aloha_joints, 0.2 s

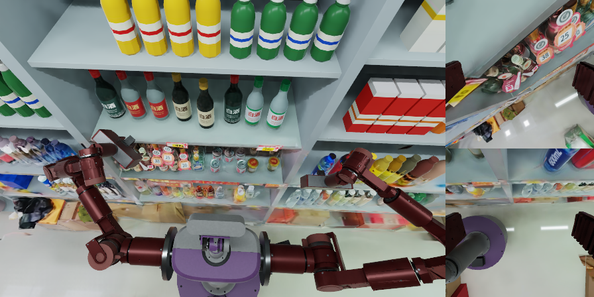R joints 78 37 -33 -116 126 95 54, 288 -398 279, 30 -5 -95, -2 -100 4, 92. L joints -25 51 -43 -114 -99 127 -36, 377 373 381, 57 0 -82, -52 -77 -37, 92. Camera -116 -22 1194, 53 2 -85, 5 -100 1
[-0.442, 0.893, -0.756, -1.998, -1.736, 2.219, -0.635, 1.00, 1.362, 0.642, -0.582, -2.030, 2.197, 1.653, 0.945, 1.00]

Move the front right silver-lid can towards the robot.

[-0.441, 0.892, -0.755, -1.992, -1.732, 2.221, -0.626, 1.00, 1.380, 0.794, -0.554, -2.051, 2.158, 1.519, 1.080, 1.00]
